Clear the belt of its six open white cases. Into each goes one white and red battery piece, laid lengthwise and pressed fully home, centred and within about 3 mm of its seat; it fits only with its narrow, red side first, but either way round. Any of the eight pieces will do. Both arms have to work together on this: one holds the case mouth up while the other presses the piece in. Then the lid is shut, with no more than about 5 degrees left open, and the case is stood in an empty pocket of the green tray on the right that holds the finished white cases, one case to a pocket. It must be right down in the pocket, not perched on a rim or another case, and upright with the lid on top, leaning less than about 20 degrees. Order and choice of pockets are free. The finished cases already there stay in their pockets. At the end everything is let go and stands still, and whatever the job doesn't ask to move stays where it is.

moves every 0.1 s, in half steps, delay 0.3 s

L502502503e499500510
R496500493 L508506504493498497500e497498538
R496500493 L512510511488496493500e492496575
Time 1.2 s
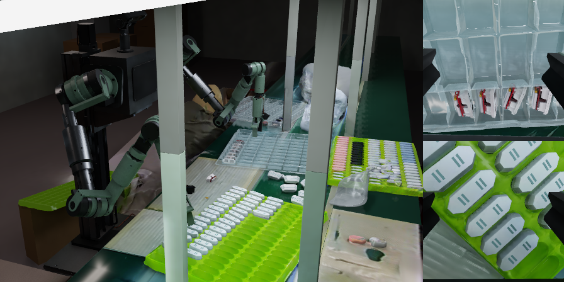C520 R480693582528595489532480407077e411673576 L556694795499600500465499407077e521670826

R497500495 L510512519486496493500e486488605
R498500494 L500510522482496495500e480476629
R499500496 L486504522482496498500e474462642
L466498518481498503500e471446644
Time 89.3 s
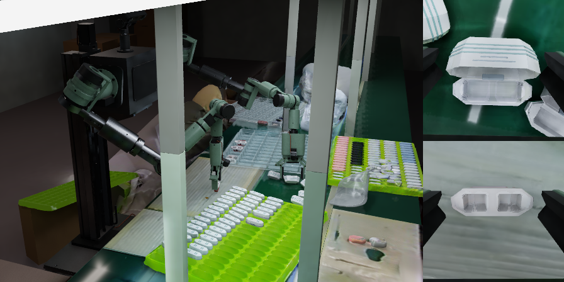C520 R504708682500600500482500402069e454666640 L585713704497594466401501511074e548630799

R500500500500500500491 L500500500500500500491
R500500500500500500491 L500500500500500500491
R500500500500500500491 L500500500500500500491
R500500500500500500491 L500500500500500500495
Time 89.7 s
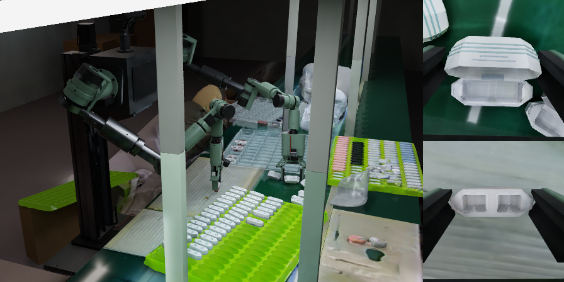C520 R504708681500600500482500402058e454666640 L585714704497594466401501511061e548630799

R500500500500500500495 L500500500500500500495
R500500500500500500495 L500500500500500500495
R500500500500500500495 L500500500500500500506
R500500500500500500506
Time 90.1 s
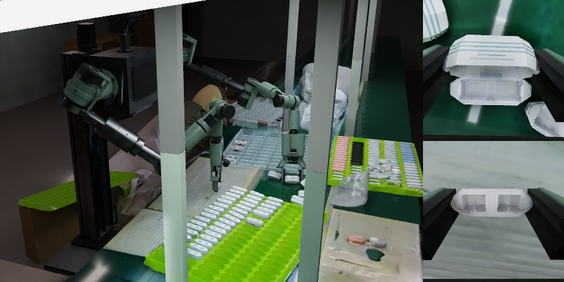C520 R504708682500600500482500402054e455665640 L585714704497594466401501511060e548630799

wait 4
R500486500 L500488500
R500474500 L499478498
R502458492501506502500 L500468500
R501444483501510502500 L501460502
R503458457500524500500 L510466508
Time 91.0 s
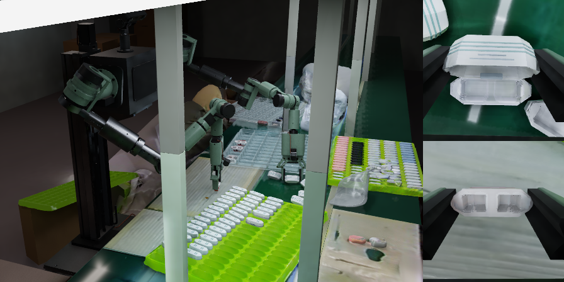C520 R504707681501600500482500402054e455665640 L585713704497594466401501511060e548629799

R504476433499536498500e509498456 L518472517
R503484421500542500500e504502445 L519498518
R504486416500544500500 L518524517
R502490438500530500500 L508538509
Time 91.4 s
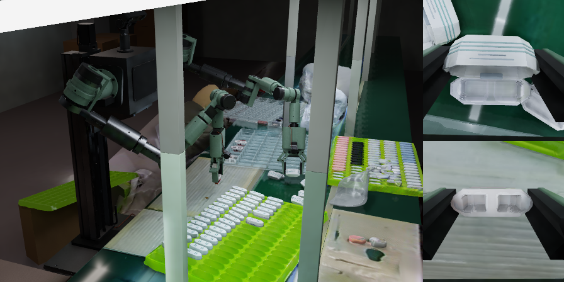C520 R505697675501600500468501405054e459662638 L586705705497594466401501511060e550627800

R502494463500516500500 L501542502
R502498484500508500500 L500532500
L500518500
L500508500
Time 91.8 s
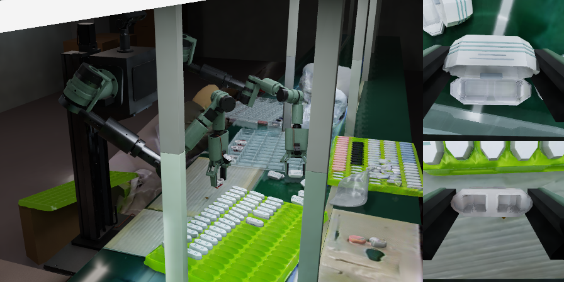C520 R505695660501600500444501417054e459663629 L589711708497594466401501511060e549628801

hold
hold
hold
hold
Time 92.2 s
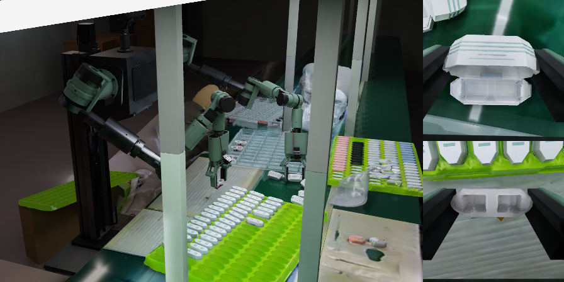C520 R505694659501600500443501418054e459663628 L588713708497594466401500511060e549629801

L500500500500500500515
L500500500500500500515
L500500500500500500512
hold
L501492502
L502484506
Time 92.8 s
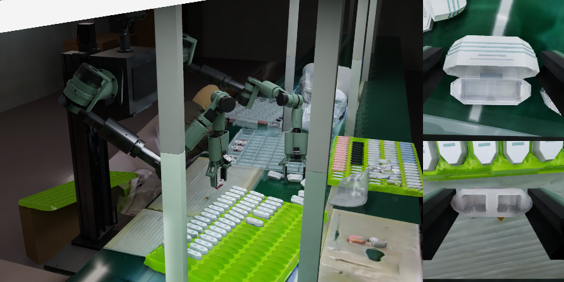C520 R505694659501600500443501418054e459663628 L588713708497594466401500511074e549629801

L502462506504500499500
L501442509512500499500
L500448500523502499500
L500460493532502498500
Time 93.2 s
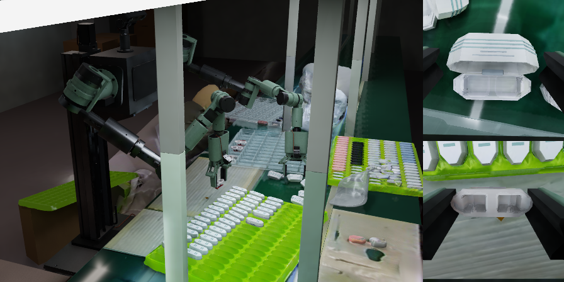C520 R505694659501600500443501418054e459663628 L589710709497595468401500511074e549626798

L498482487522500497500
L498502489512500497500
L499508498506500498500
hold
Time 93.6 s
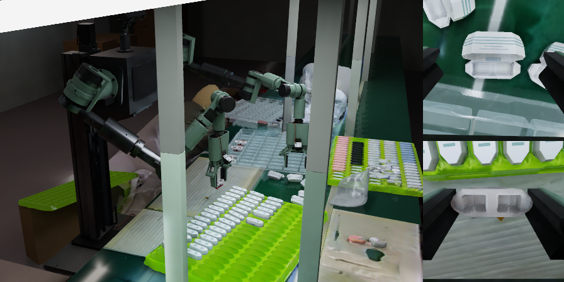C520 R505694659501600500443501418054e459663628 L589702709498599484401500512074e549618788

hold
hold
L499514498
L498530497
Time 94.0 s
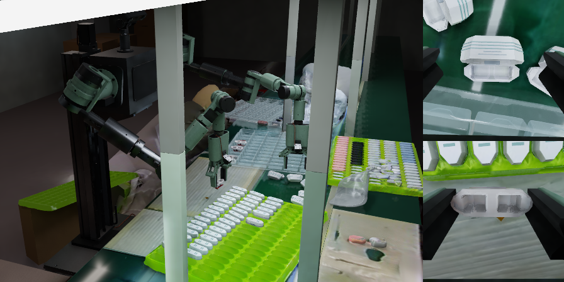C520 R505694659501600500443501418054e459663628 L589703708498599488401500511074e547618782

L498540497
L498544497
L498536497
L499526498
L499512498501498502495
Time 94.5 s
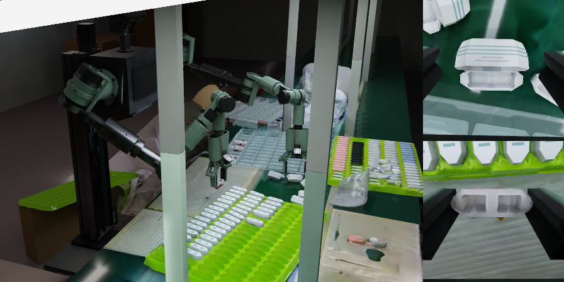C520 R505694659501600500443501418054e459663628 L588710708498599488401500511074e545620781

L499504498501498502495
L499500498500500500495
L500500500500500500491
L500500500500500500491
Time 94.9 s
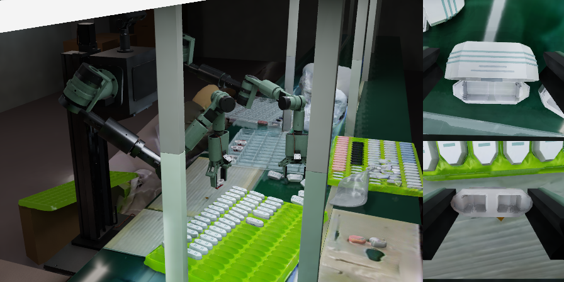C520 R505694659501600500443501418054e459663628 L588714708498599488401499511072e544622779

L500500500500500500491
L501500502500500500491
L500500500500500500495
L500500500500500500495
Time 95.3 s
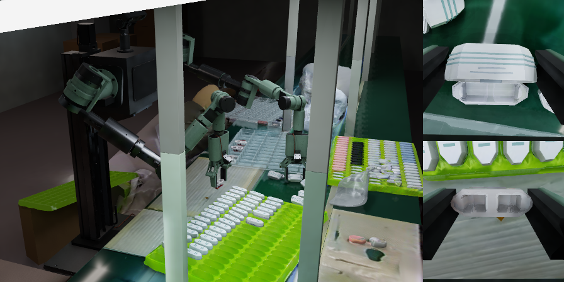C520 R505694659501600500443501418054e459663628 L588714707498599488401499511064e544622778

L500500500500500500495
L500500500500500500506
hold
hold
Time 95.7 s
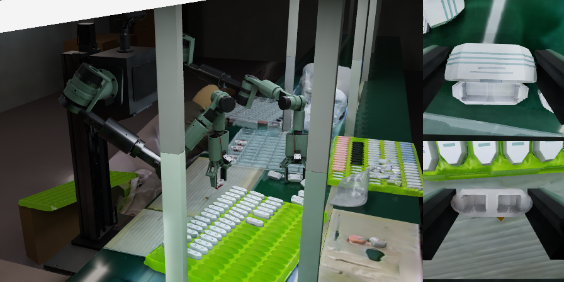C520 R505694659501600500443501418054e459663628 L588714707498599488401499511064e544622778

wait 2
L500490500
L500480500
L491458497498510494500
L481440493497520488500
L452452489493552471500
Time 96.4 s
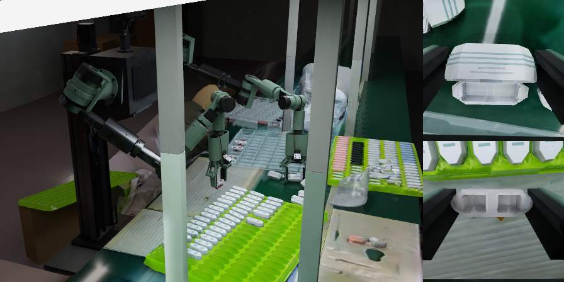C520 R505694659501600500443501418054e459663628 L589712708498599488401500511064e545621781

L420466481491582453500
Re504496488 L407486483497590445500
Re504496485 L404498478501592440500
L401500474509590437500
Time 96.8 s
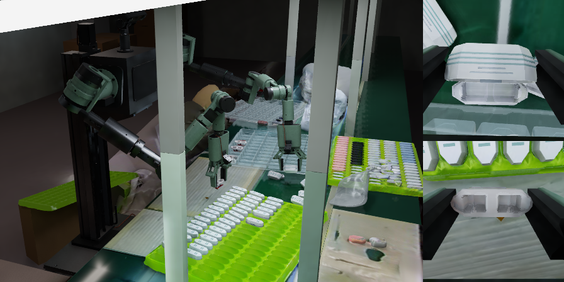C520 R505694659501600500443501418054e459663628 L577701704514597481414521547064e549621792

L399500474515586432500
L400500473523582430500
L399498471528578426500
L396506470531570427500e450526396
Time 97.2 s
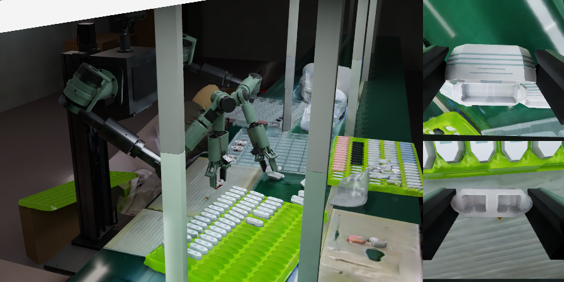C520 R505695659500600500443500418054e459662627 L556700698541585467481544588064e548625796

L394516470532564429500e433532384
R511500517 L417534476523542451500
R522500533 L444546484515522471500
R549500581 L473538492507510486500
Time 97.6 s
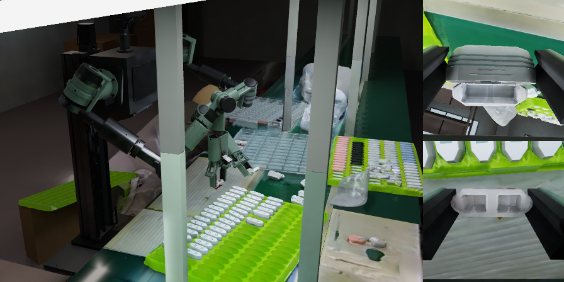C520 R505695659500600500443500418054e459662627 L537702693560567457543518589064e542628781

R575502621 L492532498
R576506625499498498500 L500518500
R570508617 L500508500
R544512574
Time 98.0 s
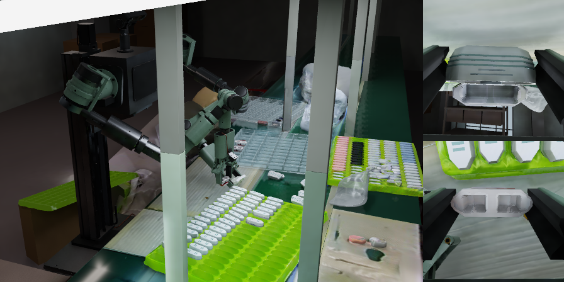C520 R513695671500600500442500418054e463657635 L526710690566559453558499581064e532634769

R518512531
R506510508
hold
hold
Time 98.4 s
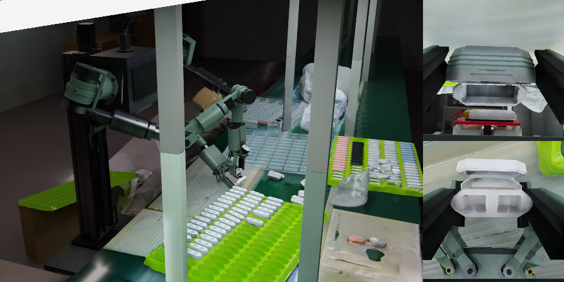C520 R525698691501600500443500418054e469646650 L527711690566559453558500581064e532635769

hold
R502506499506502506490
R503512498512504514490
R503518498508502509490
R503520498504500502490
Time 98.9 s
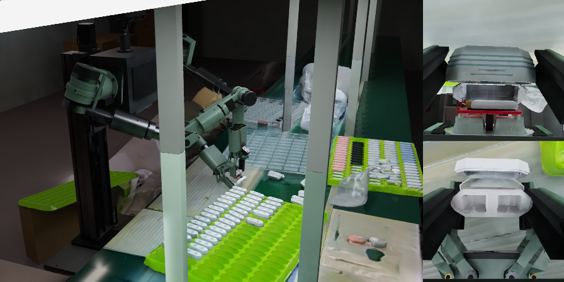C520 R525699692499600501442500418054e469646650 L527711690566559453558500581064e532635769

R500520500
R500518500
R500510500500500500514
R500502500500500500514
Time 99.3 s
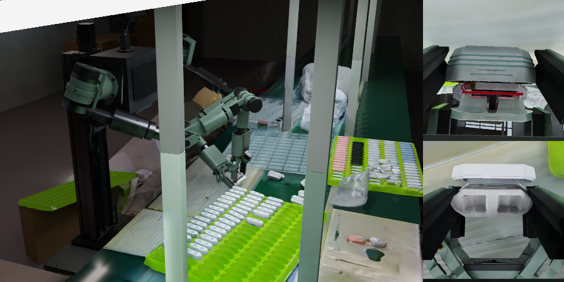C520 R526702691495600505442501419054e470646649 L527711690566559453558500581064e532635769

R500500500500500500512
R500500500500500500505
hold
hold
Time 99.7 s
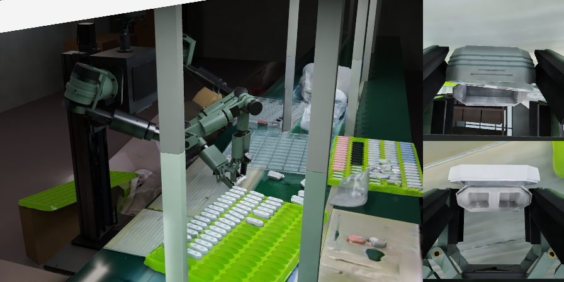C520 R526704691495600506441501419064e469646649 L527711690566559453558500581064e532635769

hold
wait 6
R500502500495502496460
R498502501492502491460
R498498501493500493467
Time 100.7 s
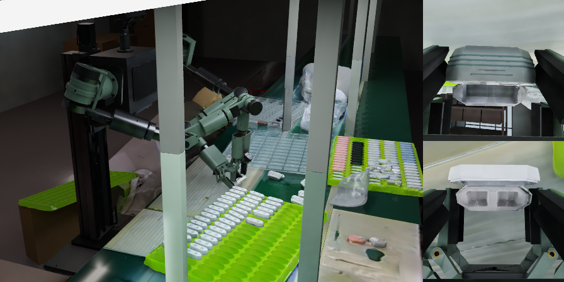C520 R526704691495600506441501419065e469647649 L527711690566559453558500581064e532635769

R498496501494500494487
hold
hold
R500506500
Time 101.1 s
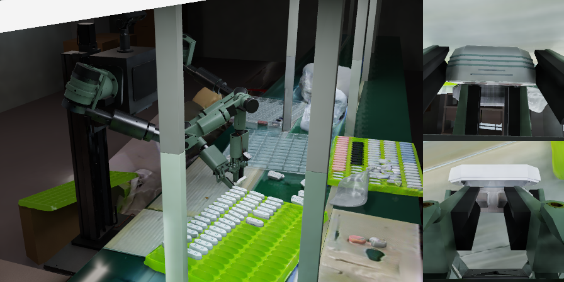C520 R526704691500600501441501419020e468648650 L527711690566559453558500581064e532635769

R500514500
R499506498
R500496500
R500482500
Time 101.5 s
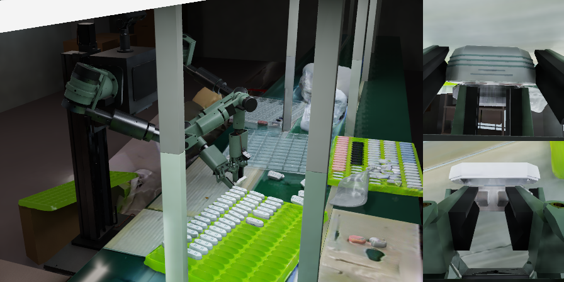C520 R526704691500600500441500419022e467648650 L527711690566559453558500581064e532635769

R500468500e513486491
R508466494e518480488
R518468488
R532484476
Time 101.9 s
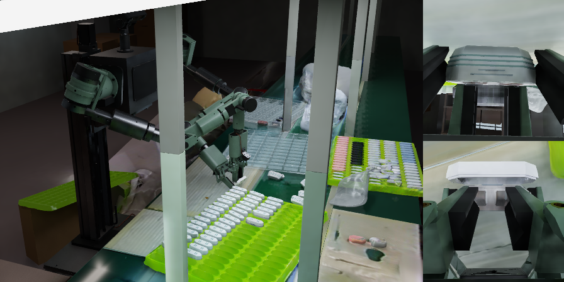C520 R525702692500600500441500419022e468647649 L527711690566559453558500581064e532635769

R542498470
R532512476
R522522486
R500516500
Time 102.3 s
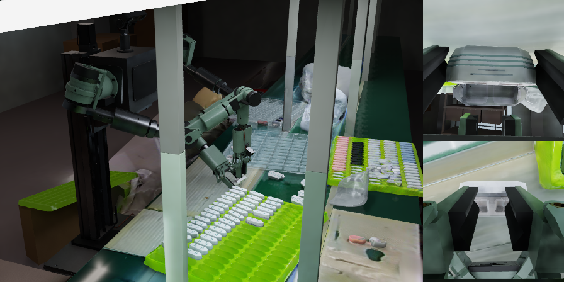C520 R530699688500600500441500419022e472643648 L527711690566559453558500581064e532635769

R480506513
R473500520
R471498522
R469502523
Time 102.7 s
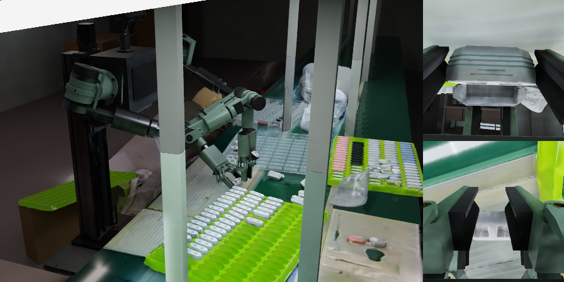C520 R534701686501600500441501419022e472642646 L527711690566559453558500581064e532635769

R471506522
R482512512
R493514504
R498506501
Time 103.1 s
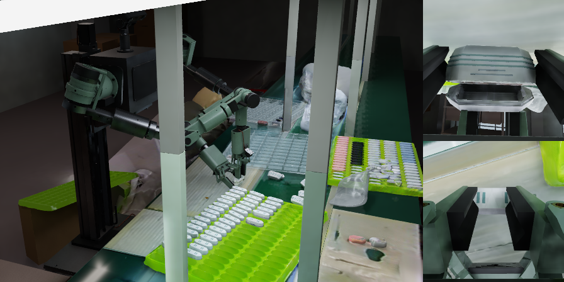C520 R526701691500600500441500419023e470646648 L527711690566559453558500581064e532635769

R500496500
R500480500
R500468500
R501480502
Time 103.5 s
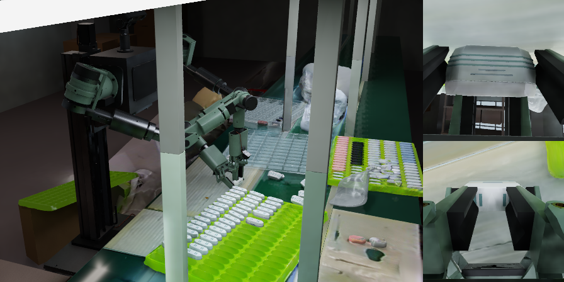C520 R526703691500600500441500419023e469647649 L527711690566559453558500581064e532635769

R500494500
hold
hold
hold
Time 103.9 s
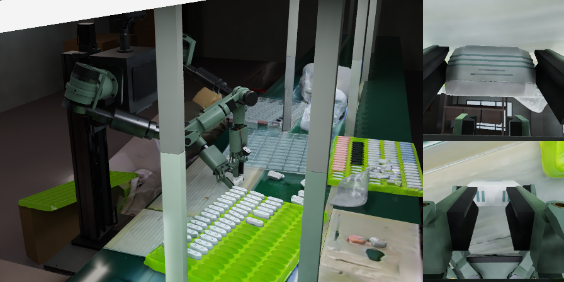C520 R526699691501600500441500419023e470646649 L527711690566559453558500581064e532635769

hold
L500500500500500500514
L498500501500500500512
L498500501500500500510
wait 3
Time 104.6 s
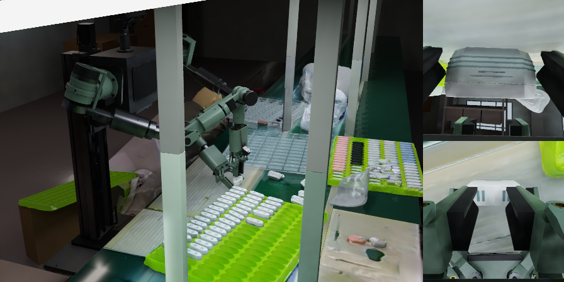C520 R526698691501600500441500419023e470646649 L527711690566559453558500581072e532635769

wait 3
L493494504
L487486509
R500496500500500500516 L471472524501498504500
R500492500500500500516 L460460538500496507500
R500488500500500500512 L478458572503482529500
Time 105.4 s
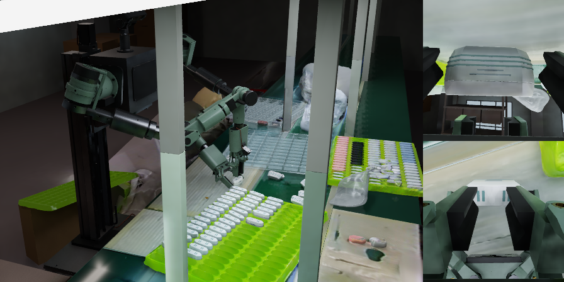C520 R526698691501600500441500419023e470645649 L526710691566559453558499581074e532635770

R500484500 L500456601505466552500
R501486502500478500500 L525464625511448567500
R501490502500458500500 L538478640515436577500e559498641
R500496500500430500500 L537478639516428568500e540504622
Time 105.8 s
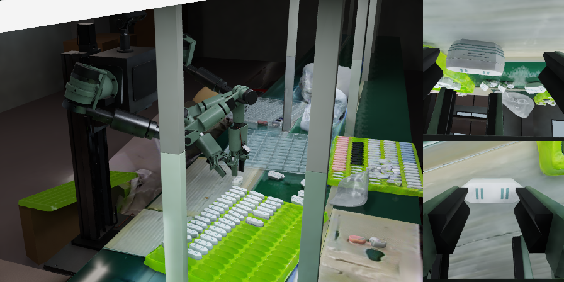C520 R526696691500600500441500419037e470645649 L521701706557573463545509589074e537634778

R502500499500404500500 L532478635521422561500
R502502499500400500500 L522484605511412538495
R502502499500400500500 L513490580502402518495
R500502500500402500500 L513498559497402507495
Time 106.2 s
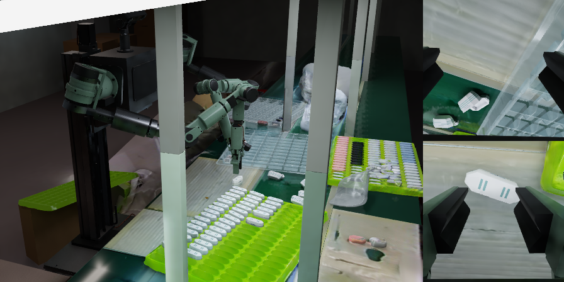C520 R525695692500600500492500400037e472643646 L528696736521598497487506599074e547633801

R500504500500402500500 L519500543496398498491
R500508500500426500500 L522502536497398495491e481542510
R500512500500450500500 L524500532496398493491e478542510
R500510500500474500500 L516502542496398491491
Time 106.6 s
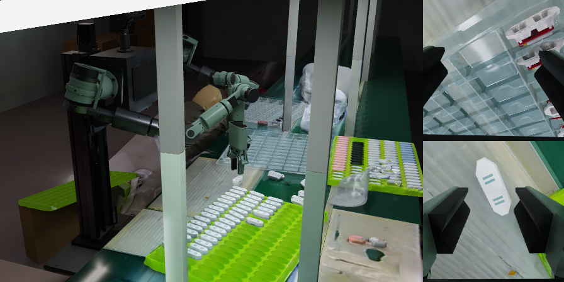C520 R525696691500600500566500425037e474642644 L532694750512599508420505559067e546637810

R502506499 L510502551498400489491
L501504559498400487491
L495506568498398487491
Re493508512 L484510578500400486491
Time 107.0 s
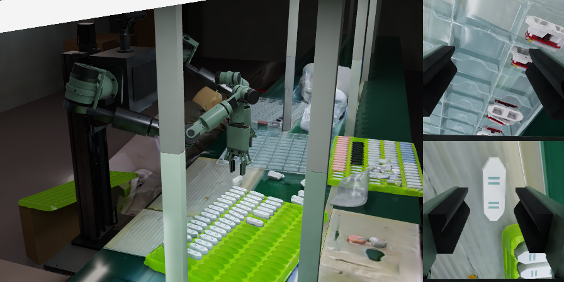C520 R525698692500600500581500441037e474642643 L536694757511598514401512492053e543644813

Re492508513 L477514585501400483491
L471520572500422486491
L469526559501442490491
L479524533499470496492e492506539
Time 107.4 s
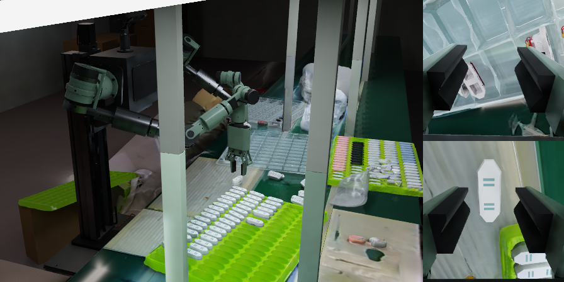C520 R526698691501600500581499441037e473643644 L533696775508597522448523417038e536654820

L489518512e510486529
L498508504
hold
hold
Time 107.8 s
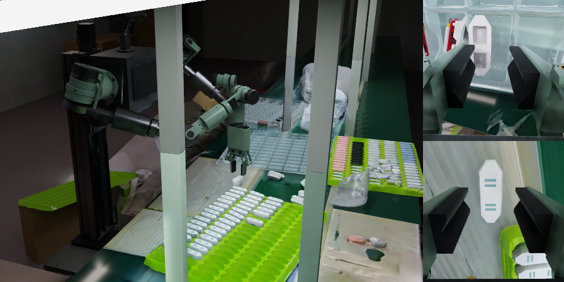C520 R526698691501600500581499441037e473643644 L529700783507597523472524407028e531659827

hold
R497512499 L503502508500498500506
R494524499 L506504513500498500506
R496532498 L508504516500498500496
R496536498 L508504516500498500493
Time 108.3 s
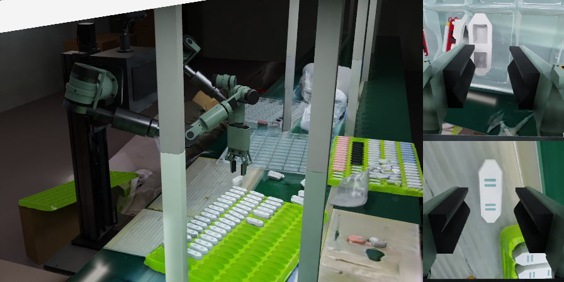C520 R526698691501600500581499441037e473643644 L529701783507597524472525407028e531658828

R497530499 L504502509502500499494e508488516
R500524500 Le510486508
R500512500501500502495
R500502500501500502495
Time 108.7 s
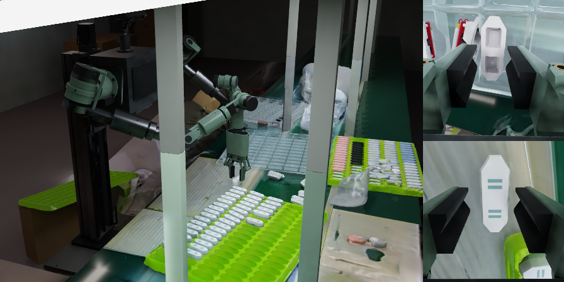C520 R525705691500600500581500441037e471647644 L530702786507597524474525407024e532657832

R500500500500500500495
R500500500500500500491
R500500500500502500491
R500500500500500500491
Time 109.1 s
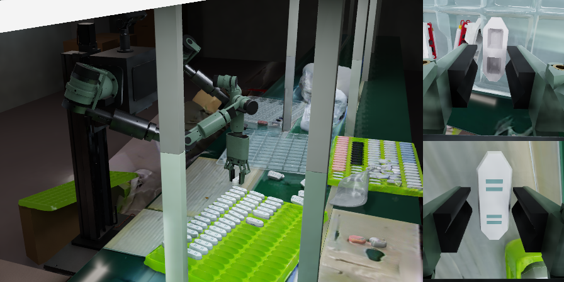C520 R525707691500600500581500441033e470648644 L530702787507597524473525407024e533656833

R500500500500500500491
R500500500500500500495
R500500500500500500495
R500500500500500500495
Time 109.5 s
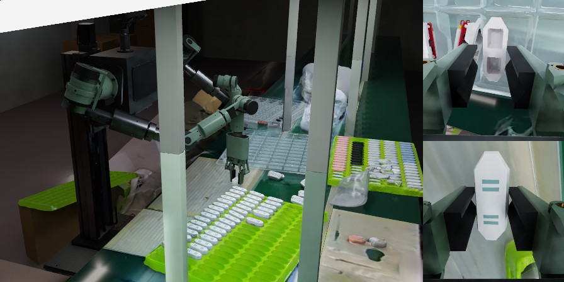C520 R525707691500600500581500441025e470648644 L530702787507597524473525407024e533656833

R500500500500500500506
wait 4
R500488500 L500500500498500501511
R500478500 L500500500498500501511
R501452490499504498500
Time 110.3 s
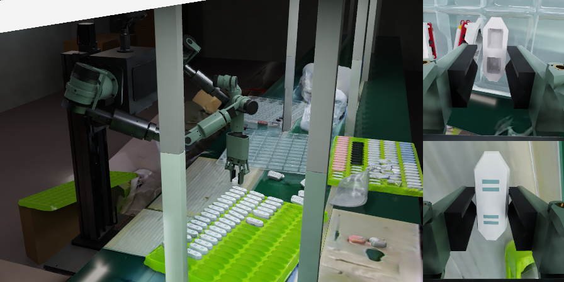C520 R525707691500600500581500441025e470647644 L530702787507597524473525407024e533656833

R501430480499508498500 L501500502499502503495
R503442428502530499500 L501500502499502503493
R504460380502552499500 L500500500500500500494
R503482356498558501500
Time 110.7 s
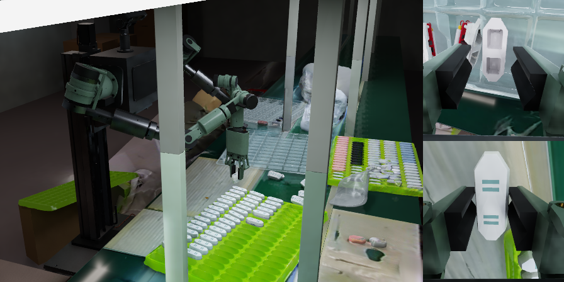C520 R525700690500600500580500440025e471646642 L530702786507597523473524407033e533656833

R502496355498560501500e482530433
R502500355500562500500e477530436
R500502356500562500500
R502502355500560500500
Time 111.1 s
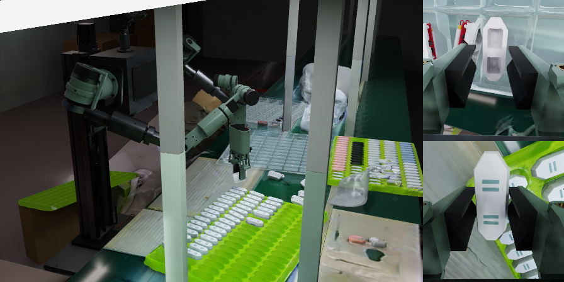C520 R526692665501600500552500414025e471648629 L530702786507597523472524407026e533656833

R502502355500560500500
R502502347500562500500
R502502343500566500500 Le507492503
R502514355500562500500 Le507492503
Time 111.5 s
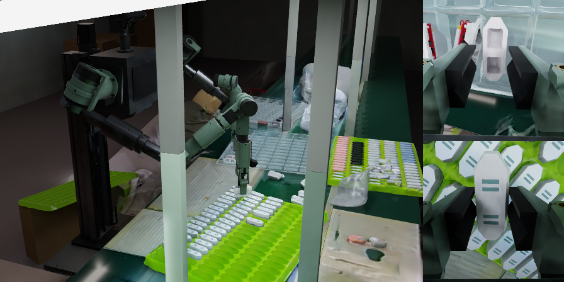C520 R527692634501600500507500400025e467652614 L530702786507597523472524407026e533656833

R501524367500554500500
R499522412498534501500e488502474
R499520455498518501500e494504494
R500512486500508500500
